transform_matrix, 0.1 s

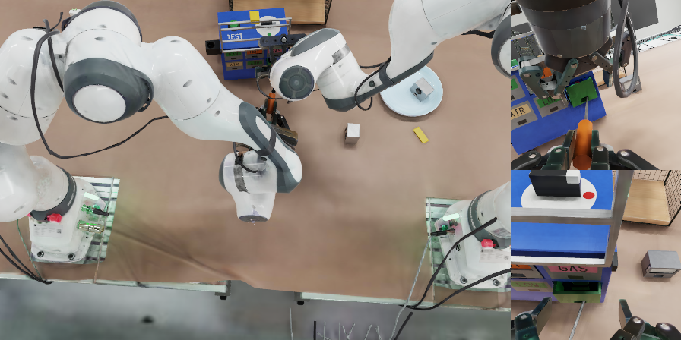R 407 -11 78, 63 6 -78, 14 -99 3, 73. L 298 11 61, 98 -7 -20, -12 -95 -28, 18. Camera -250 19 1061, 34 2 -94, 6 -100 0
right matrix: 0.766 0.140 0.627 0.407 0.130 -0.990 0.061 -0.011 0.629 0.035 -0.777 0.078; gripper: 0.073
left matrix: 0.170 -0.121 0.978 0.298 -0.298 -0.952 -0.066 0.011 0.939 -0.280 -0.198 0.061; gripper: 0.018

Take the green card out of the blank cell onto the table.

right matrix: 0.762 0.141 0.632 0.409 0.110 -0.990 0.087 -0.002 0.638 0.004 -0.770 0.076; gripper: 0.074
left matrix: 0.172 -0.085 0.981 0.296 -0.269 -0.962 -0.036 0.014 0.948 -0.258 -0.189 0.065; gripper: 0.000
